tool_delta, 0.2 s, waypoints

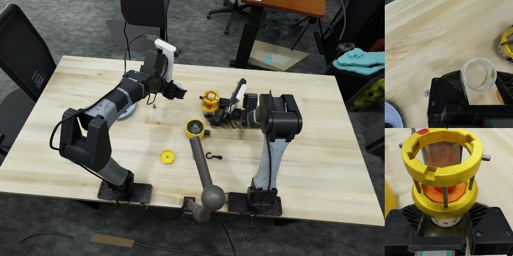R 98 820 572, -84 34 41, 44 0 90, 56. L -55 674 579, 39 74 54, 81 0 -59, 52. Camera 846, 2 87 50, 100 -2 0

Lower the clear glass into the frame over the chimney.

R500500500500500500459 L537539497490504513494
